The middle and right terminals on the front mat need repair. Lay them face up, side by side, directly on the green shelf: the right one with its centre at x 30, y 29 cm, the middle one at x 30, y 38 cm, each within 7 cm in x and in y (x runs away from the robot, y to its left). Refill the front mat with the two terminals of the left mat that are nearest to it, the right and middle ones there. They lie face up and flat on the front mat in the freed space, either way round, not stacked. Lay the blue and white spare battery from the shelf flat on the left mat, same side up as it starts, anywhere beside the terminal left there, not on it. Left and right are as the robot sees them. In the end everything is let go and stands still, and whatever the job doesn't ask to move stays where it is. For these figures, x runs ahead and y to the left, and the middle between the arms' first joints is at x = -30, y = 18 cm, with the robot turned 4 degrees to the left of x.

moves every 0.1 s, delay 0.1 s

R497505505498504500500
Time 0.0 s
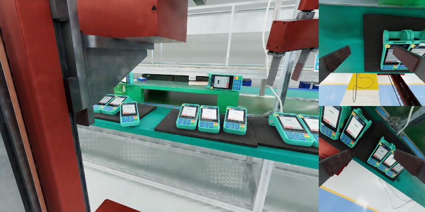C519 R597521384505597522595489529094e624499344 L414544478501600501594499466094e395518438

R495510509496508499500
R487521519490516500500
R482530528486523501500
R477535533484526503500
R474538535483529505500
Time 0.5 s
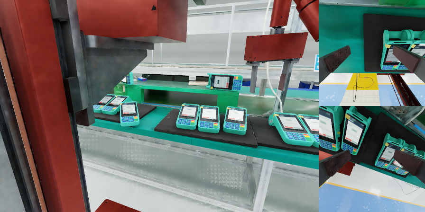C519 R588534395505600500600495496094e614502356 L414544478501600501594499466094e395518438

R475536534485527506500
R477532532488524506500
R485522522492517504500
R492513513495510503500
R498506507498505501500
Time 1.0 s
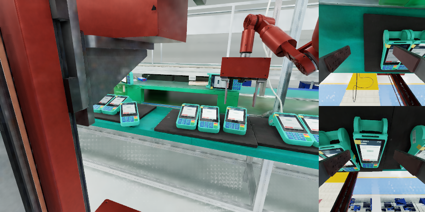C519 R577549409491598480592500461094e601504368 L414544478501600501594499466094e395518438

R502501502
R503499500
R503500500
R504500500
R504499500
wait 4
R500508500 L509499495501502500500
R500515501500499501500 L518498490502505499500
R500520499 L533496482503510498500
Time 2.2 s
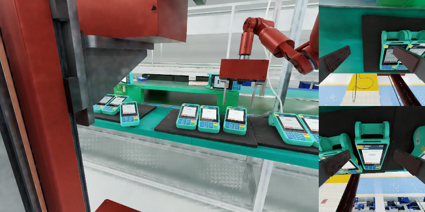C519 R577552411490597480591501459094e600505368 L418543476502600503593499462094e399518437

R499524498 L545494475504514498500
R499521498e491514493 L553493471505517498500
R499516498e491512495 L555493469505518497500
R499508499500500500460 L556492469504519496500
R500502499500500500460 L556492469505520496500e519497495
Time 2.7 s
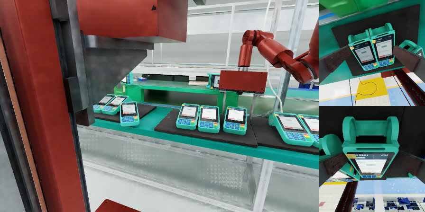C519 R577561409490597479591501459078e598510365 L445540461508599510576500435094e412520431

R500500500500500500477 L557492468505521495500e513496498
R500500500500500500483 L555492469505521494500
R500490500500500500483 L556492468505521492500
R500480500500500500483e495496507 L556493468505521492500
R496463502500499500490e493489514 L556493468504520492500e509491506
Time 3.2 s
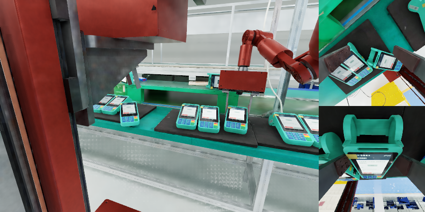C519 R578558409490597479591500458073e596508367 L476536444525596513545500411094e421517428

R493449503500498500490 L556493467503519492500e508489508
R479458510502508499490 L551493470503517493500
R465472516502518499490 L549493471502515493500
R451488520501527500490 L536495479501511495500
R440500522501534500490 L524497486501507497500e506491505
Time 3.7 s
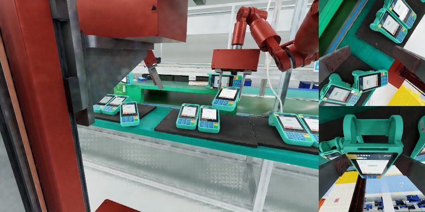C519 R563539416487598484577500436073e586503375 L503533428540591506516500401094e428513428

R435502520500534501490 L512499493500503499500e501492508
R434501519499534502490 L502499499
R437501518500531501490
R439502516500528501490
R457501511500519501490
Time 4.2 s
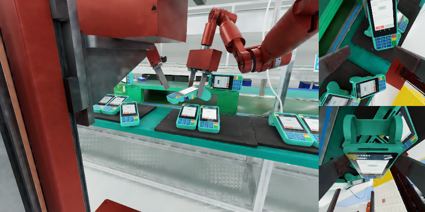C519 R529541426478597494524499403073e564505379 L506533426542591505513500401094e429511429

R473501507500511501490 Le497496507
R488501504500506501490 Le497496507
R497500501
hold
hold
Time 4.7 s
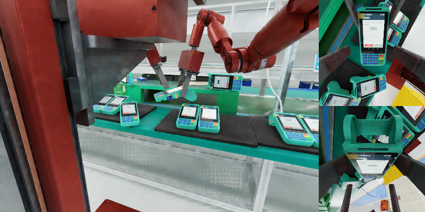C519 R522541428477597496514499401073e557505379 L506532427541591506514500401094e428511430

hold
L506511498498501499500
L512522497497502499500
L513526498
L512526500
L507514500499499500461
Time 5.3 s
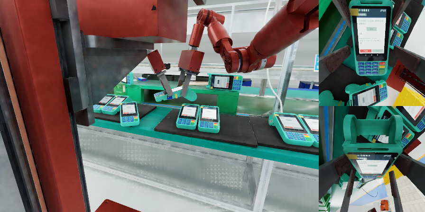C519 R522541428477597496513500401073e557505379 L511541426543590503512498401094e426513430

L501503500500499500461
L500500500500500500477
L500500500500500500483
L500500500500500500482
L500500500500500500482
R500500500500500500522
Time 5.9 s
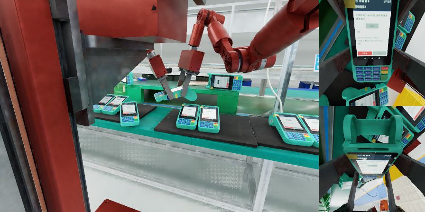C519 R522541428477597496514499401073e557505379 L511544426542591503513497401073e426514429

R500500499500500500522
R504490500500499500511
R507480501
R512475502500495498500 L492504507500496500490
R516474502501489496500 L483507514500493500490
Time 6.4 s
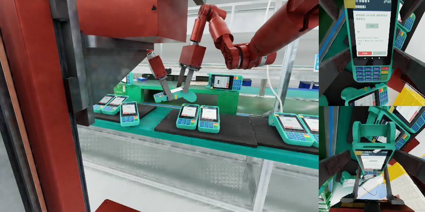C519 R525534428478597496517499401093e560502381 L510544427542591503515497401073e424515429

R530495502503477493500 L471501529501484499490
R542515503504467490500 L463494542501476499490e482513498
R551529503505465490500 L477477551501473500490e503496502
R555536503506464491500 L494462553501472499490
R552534502507465491500 L510464558502474499490
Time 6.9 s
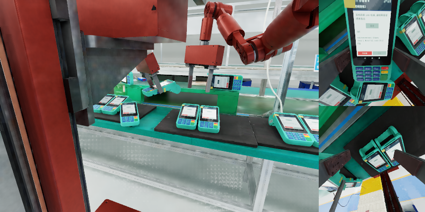C519 R545539430494600497564501423093e570499382 L498539447538590520550498414073e421515430

R546528503508466493500 L520473561501476500490
R529518502507472495500 L525483563500477501490e522453523
R514509500506479497500 L528491564500477501490e521447522
R505504500503489499500e499510492 L525500557500477501490
R502502499e491508497 L522506548500478501490
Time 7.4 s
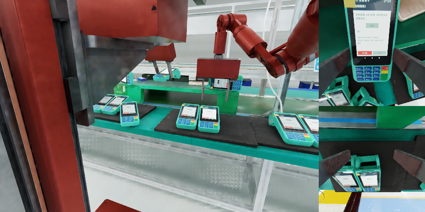C519 R561550431503599509594500466093e585507374 L509530480523591535584499446073e434494439

L512514525500486501490
L503518509501494500490
L501518501
L500514500
Re491504499 L501506500500500500514
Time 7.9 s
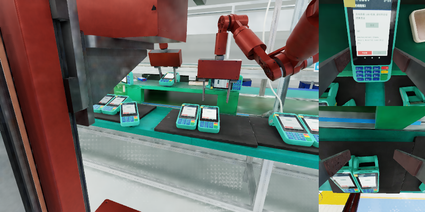C519 R562550431503599510594500466093e583509373 L513538490516591539593500463073e439484440

Re490505499 L500502500500499500512
L500500500500499500505
hold
hold
hold
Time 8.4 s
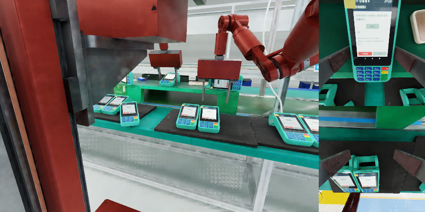C519 R561550431503599510594500466093e581510373 L513539490516591539593500463085e439484439

hold
hold
hold
hold
R504507503501499499500 L497492493
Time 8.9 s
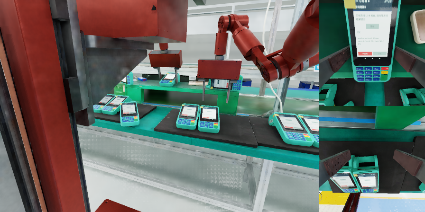C519 R562550431503599510594500466093e581511372 L513539490516591539593500463085e439484440

R507515505502498499500 L495483487
R505530507504497499500 L491472475500508500509
R503543509505496498500 L488463464500516500509
R498529495503497499500 L489478450500526500500
R494510481501498500500 L490494439500534500500
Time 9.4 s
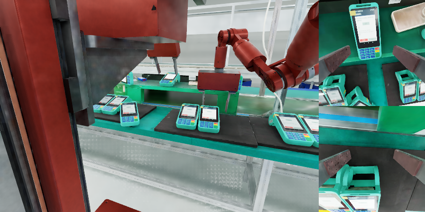C519 R563563434505599516596500472093e582517366 L511524476524590537585499447093e434487442

R503503479 L489510435500533501500
R512501481e506511483 L490518434500531501500
R515500481e508510484 L490518436499528501500
R515501481 L491514438500525501500
R512501485 L494510455500517500500
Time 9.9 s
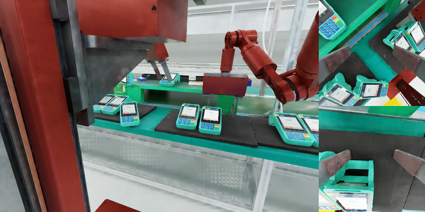C519 R568564423504598517596501472093e585522358 L506530438540590516536501407093e425501441

R509501489 L497507471499511500500e503517484
R506492499 L498503487500505500500e505514485
R504484509 L499501496
R496473506487503504500
R486463499475506508500
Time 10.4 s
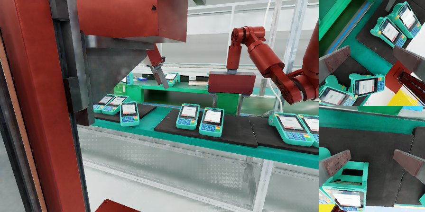C519 R570559421503600507595499470093e586519361 L504533430541591511527500404093e425507436

R471467480473507510500
R460477459473507510500 Le503505493
R469491466482504507500 Le504505492
R480501479491502504500
R490503489496501502500
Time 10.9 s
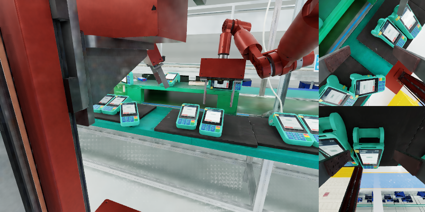C519 R556549409488595471592500462093e578508375 L504532430541590512527500404093e426508435

R498501497
hold
hold
hold
hold
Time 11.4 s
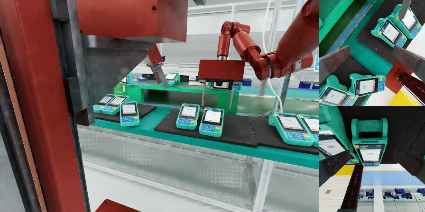C519 R555549407487594469592500461093e577510374 L504532430541591512527500404093e426508435

hold
R499506499500499500500
R499512499499498500500
R499516498
R499517497
R499516497
R499515498
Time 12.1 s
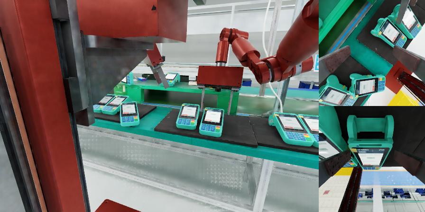C519 R554556406487594468593500463093e577512372 L504532430541591512527500404093e426508435

R500512498
R500509498
R500505499500500500461
R500502500500500500461
R500500500500500500478
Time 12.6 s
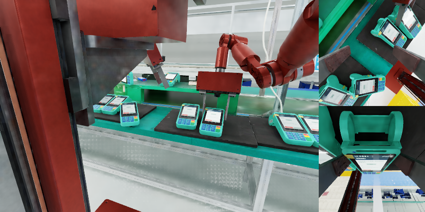C519 R553561405486594468593501463073e576514370 L504532430541591512527500404093e426508435

R500500500500500500483
R500491500500500500483
R501482500500500499483
R498466504500505500490
R494452509500511501490
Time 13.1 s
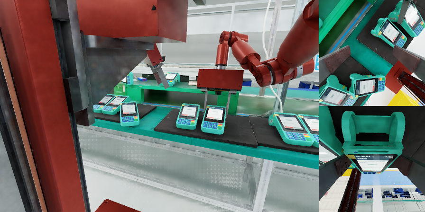C519 R554553405486594467591499459073e575511373 L504532430541591512527500404093e426508435

R480459524499520501490
R468471538498528501490
R456485540499531501490
R448494538501532500490
R449500534502531498490
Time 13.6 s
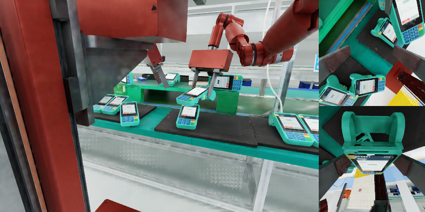C519 R535540423471593478558499419073e566500382 L504532430541591512527500404093e426508435

R452502530502529498490
R466503522501521499490
R480503514500512500490
R492501507500506500490
R498500502e504500501
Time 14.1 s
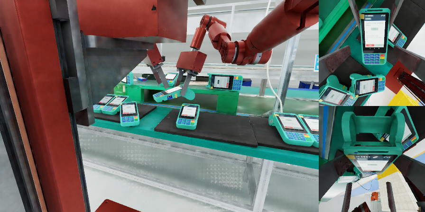C519 R520542433468594489528498404073e555499382 L504532430541591512527500404093e426508435

hold
hold
hold
hold
hold
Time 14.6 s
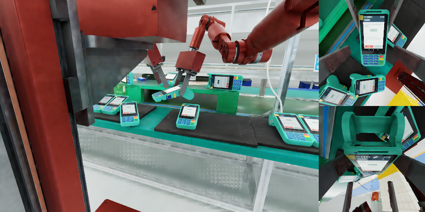C519 R520541433468594489527499404073e555499383 L504532430541591512527500404093e426509435

hold
L503506499498501499500
L506511497496501498500
L509519499497501498500
L512526501
L510522501e499512488
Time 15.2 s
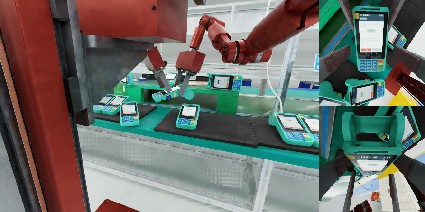C519 R519541433468594489528499404073e555499383 L508540430543590508526496403093e424512433

L507516501e502511487
L504508500499499500461
L501502500499499500461
L500500500500500500477
L500500500500500500482
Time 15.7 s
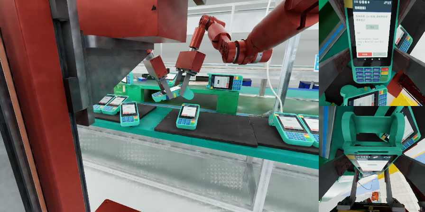C519 R519541433468594489528499404073e555499383 L510544430543590508526496403073e423515430

L500500500500500500482
L500500500500500500482
R500500500500500500522
R500500500500500500522
R500489500500500500511
R500478500
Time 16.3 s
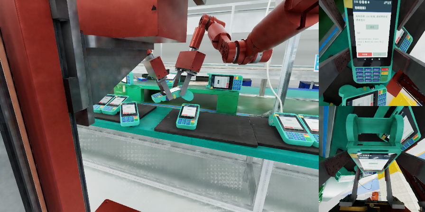C519 R520540433467594490527499404093e555498383 L509545430542590507526495404073e423516429

R500467496501508497500 L490499505500497500490e496507494
R500459492502517495500 L480500509500494500490e491511494
R503473489501517494500 L465494519500488501490
R506490487501516494500e501507497 L453485530501482501490
R504498492500509496500e506506498 L454476539501478502490
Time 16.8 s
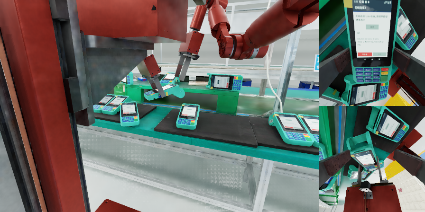C519 R521524430474597500501500400093e553495384 L495542438540591515543496410073e420517430

R501501498 L459470544500477502490
L471467551501476501490
L480468557501475502490
L494476562501477501490
L506483565501480501490
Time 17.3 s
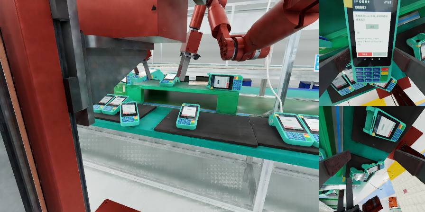C519 R521525429475597499500499400093e554496384 L481528463527592530576499435073e420509437

Re507500501 L514492565501482501490e505464523
Re508500501 L521499564501483500490e506462521
L521509556501487500490
L519518547501490500490
L513524525501495500490
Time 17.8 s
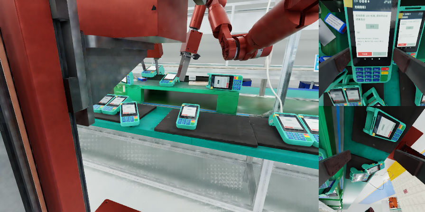C519 R521525429475597499500499400093e556496384 L490528496516591538592500461073e424494446

L503528507e493504503
L501521501e490503505
L499513501
L500505501500500500514
Re507500501 L500502500500500500512
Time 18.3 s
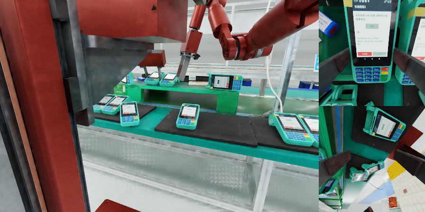C519 R521525429475597499500499400093e556496384 L492538501515591539593500464080e423493447

Re507500501 L500500500500500500505
Le497495504
Le497496504
hold
hold
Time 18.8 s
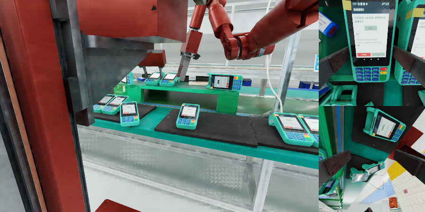C519 R521525429475597499500499400093e557496384 L493538501515591539593500464085e423492448

hold
hold
hold
hold
hold
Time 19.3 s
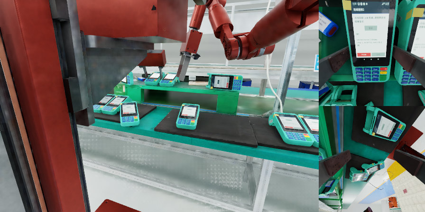C519 R521525429475597499500499400093e558496384 L493538501515591539593500464085e423493448

L496495492
L493490484
L490484470497497501509
L486480458494494502509
L487486446490490504500
L489495437486487504500e518497490
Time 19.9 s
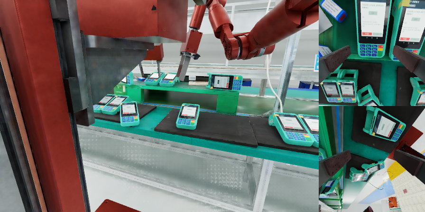C519 R521525429475597499500499400093e558496384 L487529483509594533597500474093e425494445

L495504434484487503500e516502487
L499511435484487503500
L503512433484486502500
L504512432483486501500
L497515435482487500500e502520482
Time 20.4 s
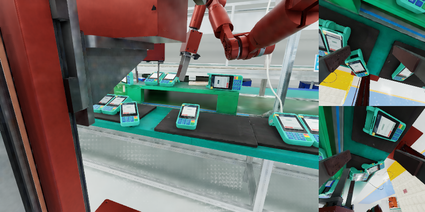C519 R521525429475597499500499400093e558496384 L486533450500600507600500499093e434499435

L490519437482487499500e492528484
L481526446484489498500
L473531454487491498500
L477525469491494499500
L484518480494496500500e474517502
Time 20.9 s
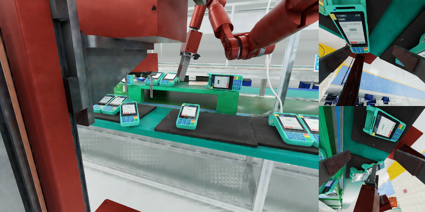C519 R521525429475597499500499400093e558496384 L477547419505597476598500520093e428515425

L492508492498498500500e482505510
L497502499
hold
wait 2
L495501498505500501500
L489502495510500502500
